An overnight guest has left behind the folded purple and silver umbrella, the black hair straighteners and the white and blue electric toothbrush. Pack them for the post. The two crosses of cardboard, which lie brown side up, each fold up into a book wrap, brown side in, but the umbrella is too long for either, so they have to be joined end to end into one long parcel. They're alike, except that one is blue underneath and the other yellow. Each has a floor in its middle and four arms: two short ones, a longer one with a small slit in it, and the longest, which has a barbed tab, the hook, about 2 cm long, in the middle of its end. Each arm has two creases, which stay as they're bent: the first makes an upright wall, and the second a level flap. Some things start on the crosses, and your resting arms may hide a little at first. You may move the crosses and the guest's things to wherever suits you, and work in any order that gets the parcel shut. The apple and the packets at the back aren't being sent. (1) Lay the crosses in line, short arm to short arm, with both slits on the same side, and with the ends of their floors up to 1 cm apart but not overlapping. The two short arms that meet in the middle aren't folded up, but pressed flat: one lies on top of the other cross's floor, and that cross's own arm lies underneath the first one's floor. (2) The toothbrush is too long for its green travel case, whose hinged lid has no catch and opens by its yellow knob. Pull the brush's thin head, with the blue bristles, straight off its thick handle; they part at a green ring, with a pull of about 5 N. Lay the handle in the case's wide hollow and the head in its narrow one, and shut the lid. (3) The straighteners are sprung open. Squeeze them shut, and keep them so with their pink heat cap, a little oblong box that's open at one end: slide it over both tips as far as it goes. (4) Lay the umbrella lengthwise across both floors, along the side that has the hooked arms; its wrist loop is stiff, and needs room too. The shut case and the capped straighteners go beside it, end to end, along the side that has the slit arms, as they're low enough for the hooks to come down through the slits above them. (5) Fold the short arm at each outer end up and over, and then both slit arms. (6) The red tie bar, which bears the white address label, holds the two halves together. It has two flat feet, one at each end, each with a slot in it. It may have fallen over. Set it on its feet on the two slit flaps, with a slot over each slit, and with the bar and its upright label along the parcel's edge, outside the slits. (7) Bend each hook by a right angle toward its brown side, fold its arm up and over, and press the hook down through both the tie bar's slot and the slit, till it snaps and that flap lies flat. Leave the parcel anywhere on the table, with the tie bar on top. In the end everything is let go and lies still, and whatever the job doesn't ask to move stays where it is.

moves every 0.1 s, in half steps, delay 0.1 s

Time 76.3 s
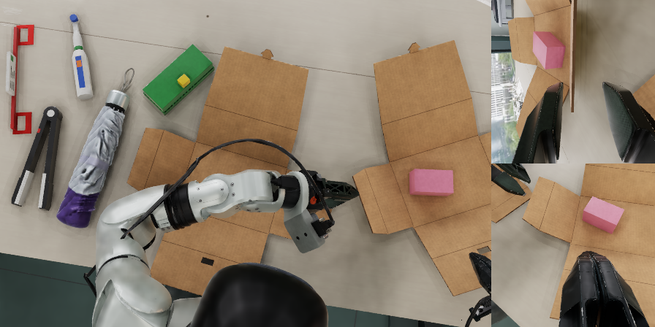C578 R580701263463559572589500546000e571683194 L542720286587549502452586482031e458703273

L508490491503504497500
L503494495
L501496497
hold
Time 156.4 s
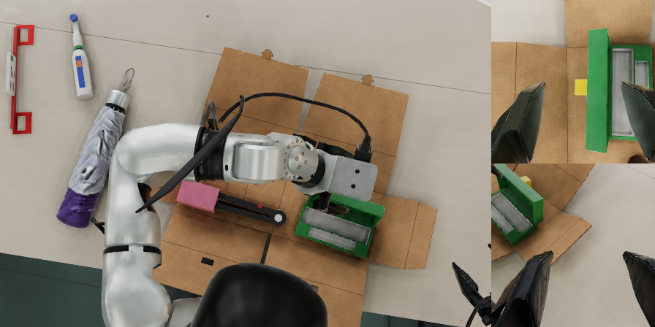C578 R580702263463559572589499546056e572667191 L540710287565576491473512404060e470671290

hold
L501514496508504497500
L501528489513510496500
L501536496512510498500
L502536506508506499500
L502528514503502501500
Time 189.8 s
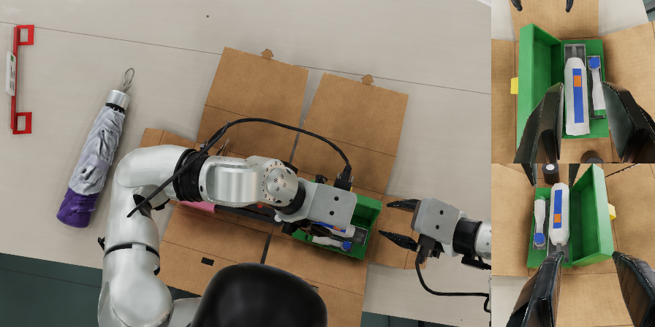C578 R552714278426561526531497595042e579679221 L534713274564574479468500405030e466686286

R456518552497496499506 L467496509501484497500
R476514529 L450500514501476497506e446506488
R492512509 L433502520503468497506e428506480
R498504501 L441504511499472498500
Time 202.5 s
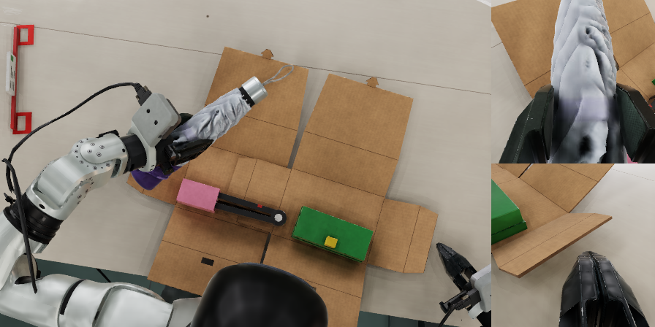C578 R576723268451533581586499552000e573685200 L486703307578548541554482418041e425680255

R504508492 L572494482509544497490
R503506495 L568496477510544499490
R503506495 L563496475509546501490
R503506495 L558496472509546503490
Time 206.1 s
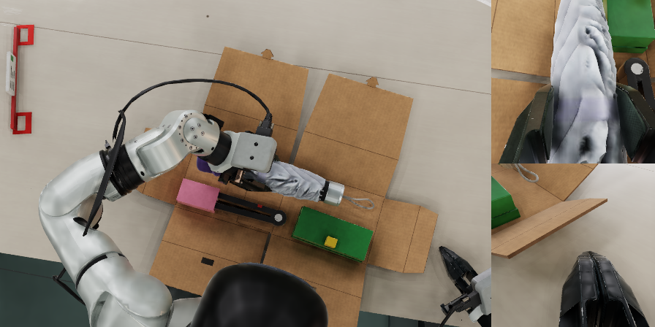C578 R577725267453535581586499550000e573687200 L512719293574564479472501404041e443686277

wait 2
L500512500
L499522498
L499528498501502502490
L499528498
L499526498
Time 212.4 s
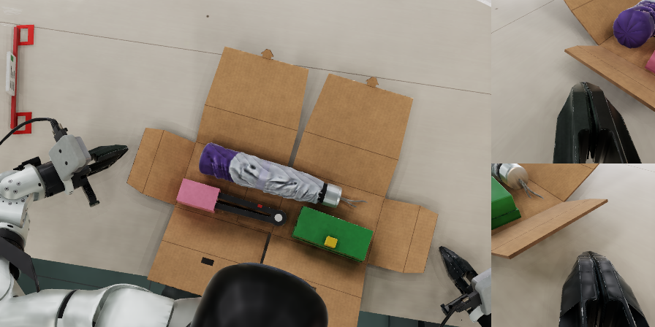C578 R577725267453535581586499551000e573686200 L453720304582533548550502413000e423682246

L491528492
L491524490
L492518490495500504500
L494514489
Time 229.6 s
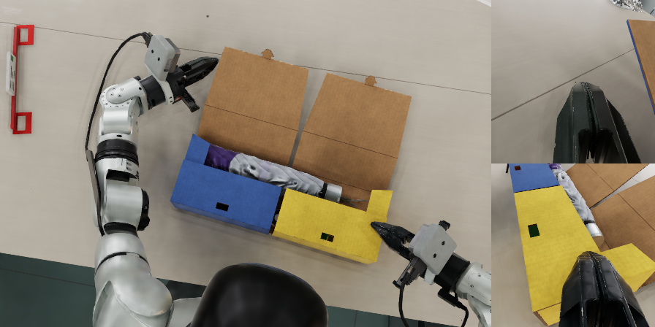C578 R547711274425538555559499581000e578662219 L488723344582521554558466426000e455697277

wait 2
R502500499e500500500
R509500501501500496500e500498500
R518498503499502492500e499494498
R528498503499504485500e500488494
R539500502498504482500e499484492
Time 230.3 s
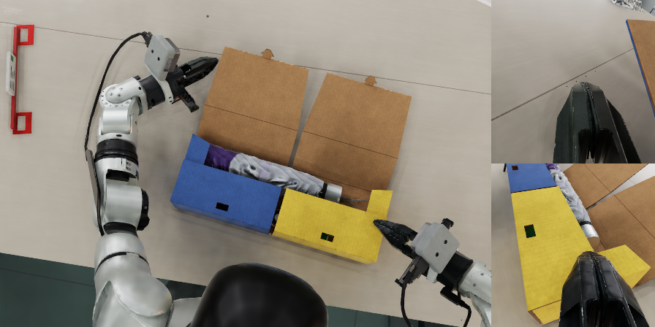C578 R549710275427540555559496581000e578661219 L488723344582521554557466425000e455697277

R549498503499506477500e498482488
R560494503498510473500e497478484
R570490502498514469500e497476478
R578486500498516469500e496478476
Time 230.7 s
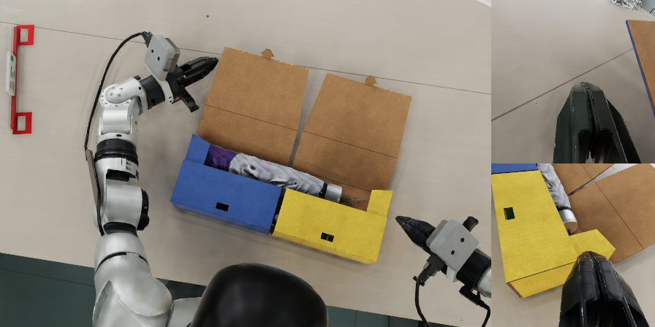C578 R558707276436549559561487578000e578658216 L488723344582521554557466425000e455697278

R587484496498520469500e495480472
R596478496500526468500e494482468
R601472494501530470500e492486465
R602464491503532472500e491492461
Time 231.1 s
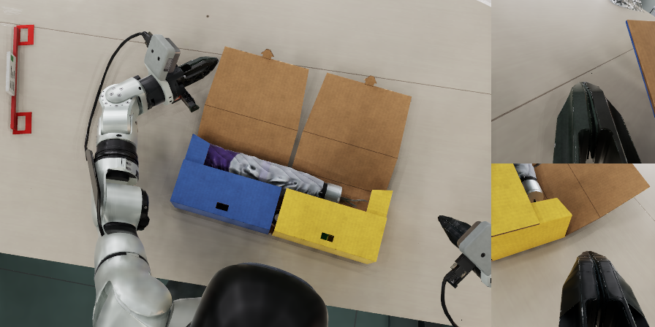C578 R573703276454559566567474570000e577654210 L488723344582521554557466425000e455697278

R606458488506536475500e493500458
R606462476508540480500e491510454
R607482460503544489500e493522454
R600498452501546496500e494530458
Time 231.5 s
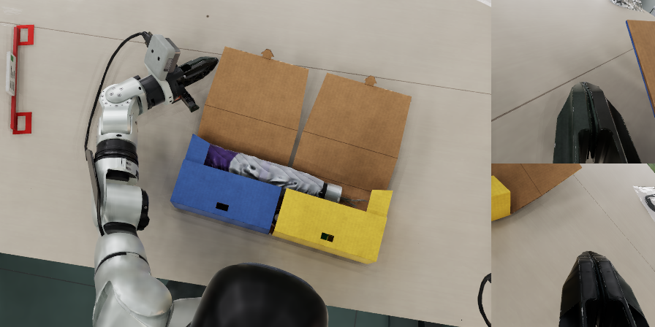C578 R590692275478557580575458551000e575654203 L488723344582521554557466425000e455697278

R594504454503546501500e494536464
R584508455504544507500e494542470
R574516463506542513500e497550478
R561528469506538519500e498558486
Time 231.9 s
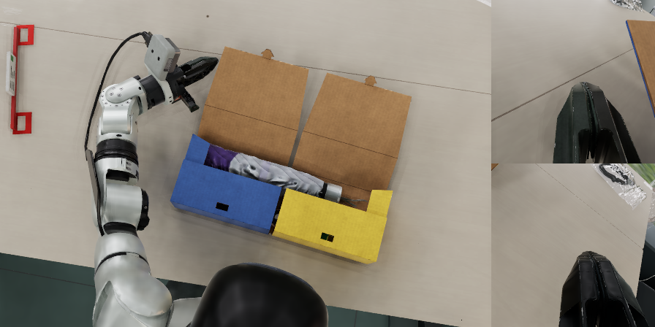C578 R606690267500550586587457525000e574662196 L488723344582521554557466425000e455697278

R548540480508532525500e501562496
R534552493508528529500e500564506
R520560508507522534500e502566518
R504564526506516536500e503566528
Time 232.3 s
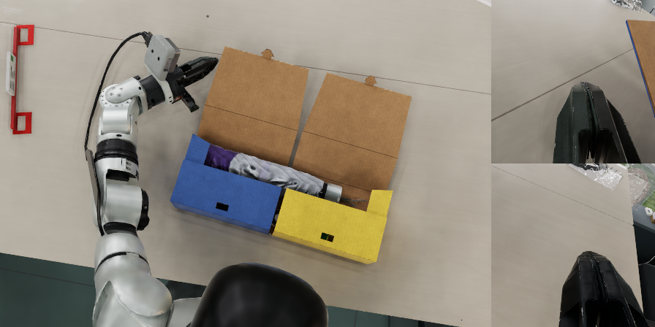C578 R614696265510542590596471503000e574674195 L488723344582521554557466425000e455697278

R491564543504508537500e502562539
R475562557502502537500e501556548
R459556568501496535500e501550554
R446550579501490534500e499544559
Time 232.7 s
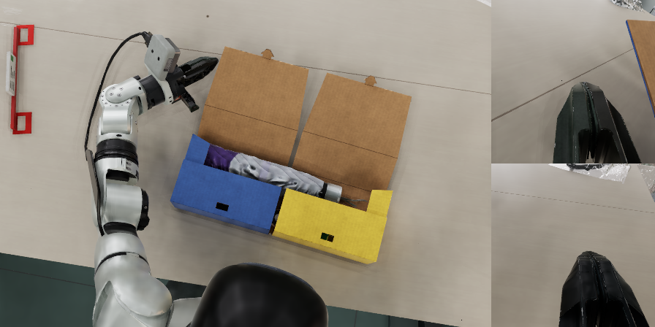C578 R612706275505536593600495496000e574686203 L488723344582521554557466425000e455697278

R436540586500484532500e499536566
R426528590499480528500e496530571
R420518590497478524500e494522570
R415508587496476520500e494514570
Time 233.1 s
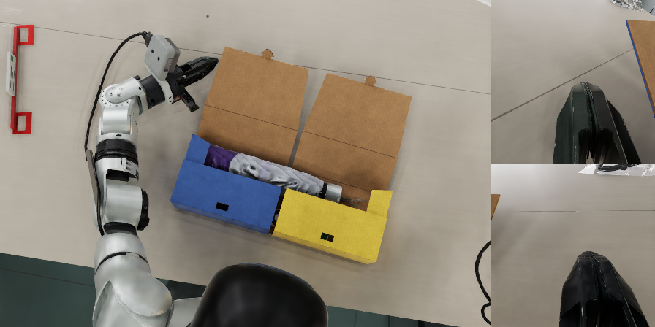C578 R599712292489532594598516506000e573694215 L488723344582521554557466425000e455697278

R415500581495476516500e492506566
R414494573496474512500e491502562
R418488565496476508500e490498558
R422486557497476505500e490496552
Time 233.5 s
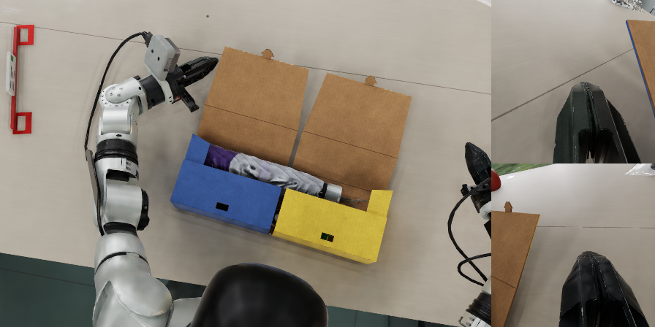C578 R584711307472529591594529520000e571696227 L488723344582521554557466425000e455697278

R429482547497478503500e490492546
R441482538496482501500e492490539
R452484528497486499500e495490529
R466486520499488496500e497492522
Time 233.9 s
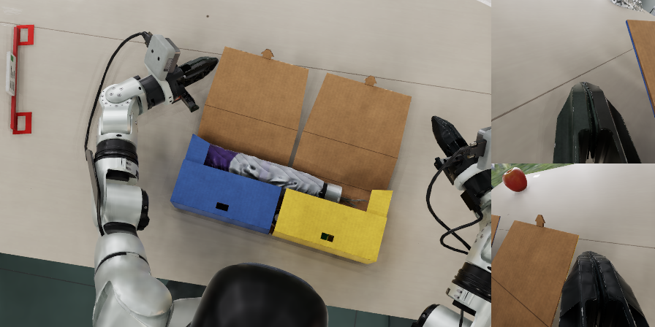C578 R571709316459528587589533531000e568696235 L488723344582521554557466425000e455697278

R479488513501492496500e498494513
R492490507501496496500e501494508
R499492503
R500490500
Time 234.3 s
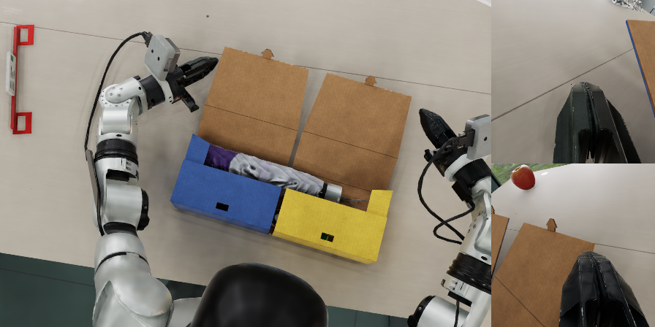C578 R567708318456529585588534534000e568696238 L488723344582521554557466425000e455697278

R503488501
R501488502503498495500
R501490502
R500492500
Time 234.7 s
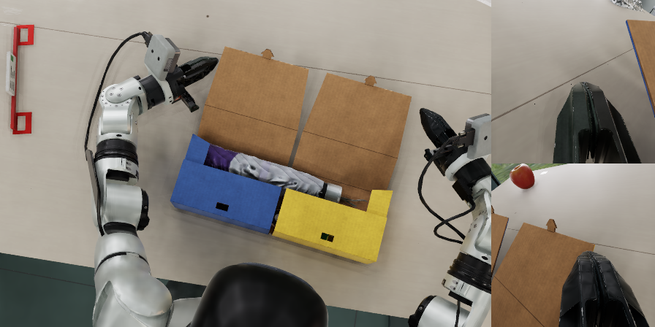C578 R567708318456529585588533534000e568695238 L488723344582521554557466425000e455697278

R500494500
R500496500
hold
hold
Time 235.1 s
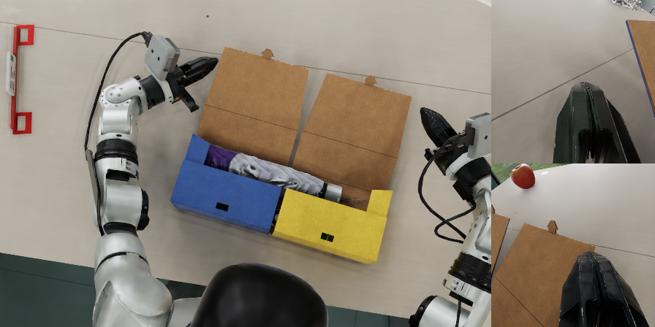C578 R567707318456529585588532534000e568695238 L488723344582521554557466425000e455697278

R502530499
R502556499
R503572501
R502556499
R501548497
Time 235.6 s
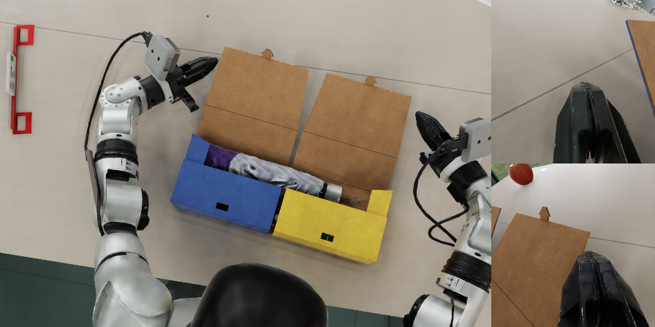C578 R567714318456528585588532535000e566697239 L488723344582521554557466425000e455697278

R501542497
R499544498
R500536500
R498530501
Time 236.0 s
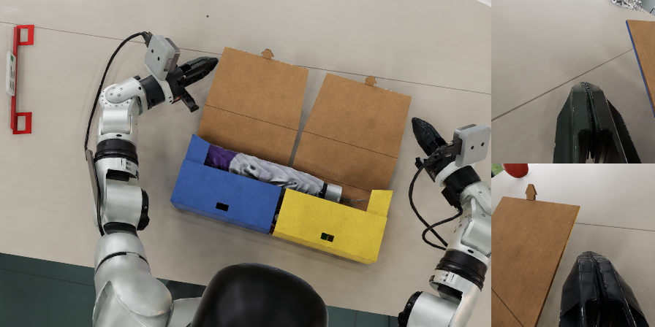C578 R568721318456528585588532534000e565697240 L488723344582521554557466425000e455697278

R497526499
R496526499
R496524499
R496524499
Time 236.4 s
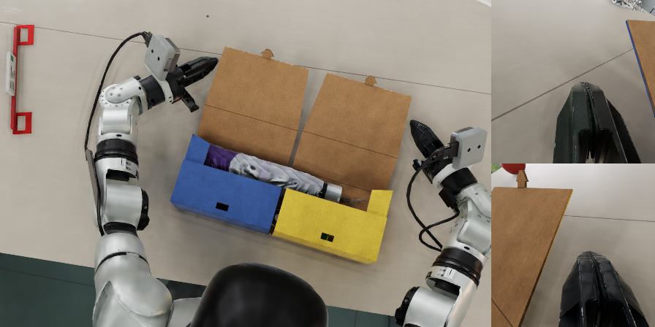C578 R568724318457528585588532534000e564697241 L488723344582521554557466425000e455697278

R495522497
R495516497
R496510499
R496506499
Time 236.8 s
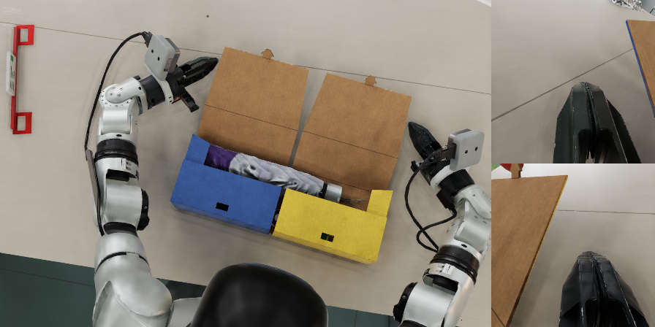C578 R568726318457528586588532534000e563697243 L488723344582521554557466425000e455697278

R494506500
R493508498
R496506499
R497506499
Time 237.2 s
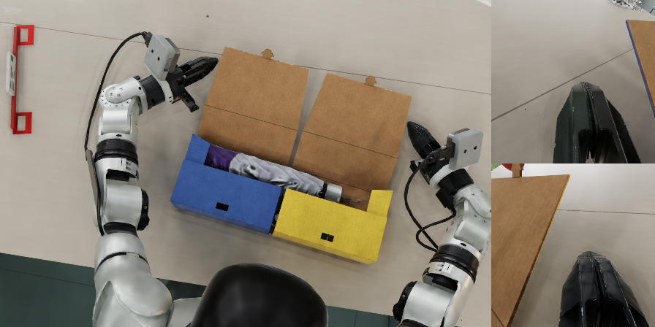C578 R568726318456529585588532535000e563697243 L488723344582521554557466425000e455697278

hold
hold
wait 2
R479500507 L523498494
R458502512 L545496489
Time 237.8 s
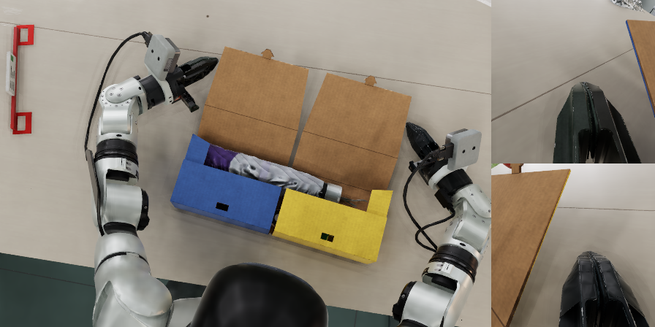C578 R567727318456529585588532534000e563697243 L488723344582521554558466426000e455698277

R457490510 L544486486506500492500
R472478503501496502500 L527480487510500484500
R487454492501482502500 L504460482508512485500
R492434484502468499500 L496438476507524489500
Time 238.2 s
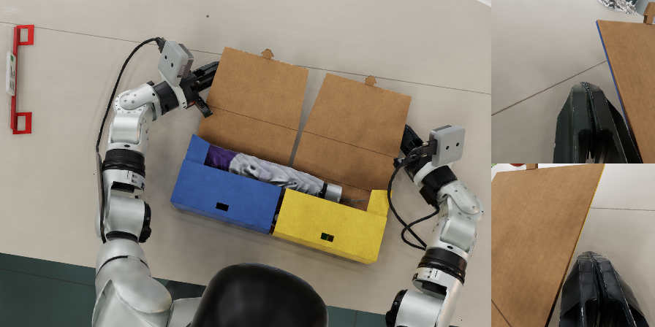C578 R561726319455530584588532536000e562700241 L494722342583517554556466424000e455701274

R488422470503460501500 L491432461504534494500
R481422462501458504500 L493434454501536496500
R478426453501460504500 L491440442499540496500
R477430449501462504500 L489448434499542496500
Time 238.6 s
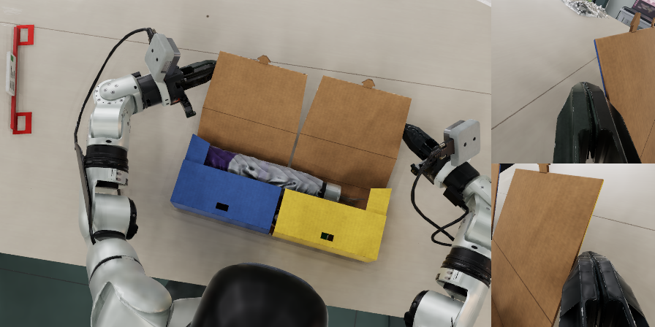C578 R561715313439531573579531553000e567695240 L491711336591514539541467415000e450698274

R474438441501470502500 L484456427499532496500
R475446437498478501500 L483462423499520496500
R475454437496476495500 L483466423499510496500
R474456441493472492500 L485466429503506495500
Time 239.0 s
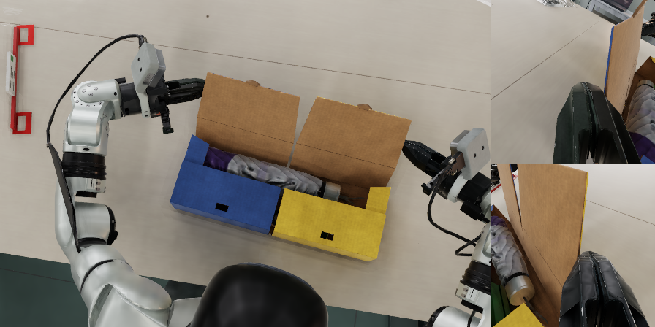C578 R558707304429534561570531564000e572692234 L487705324596515523527466410000e443697270

R478466446496480495500 L486474439503502495500
R479476448498490501500 L487478447503502495500
R485480467501496504500 L492482469
R491482486 L495486485
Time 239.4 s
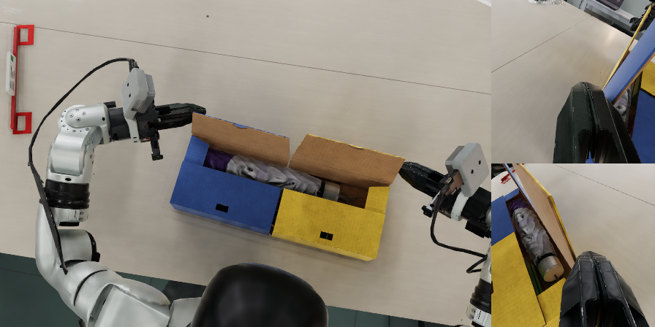C578 R555704295425540553565531569000e575690229 L485703314597514521525465409000e437698261

R497484499 L495492497
R510472499 L488482502
R519458500 L479468507
R527450499 L473456509
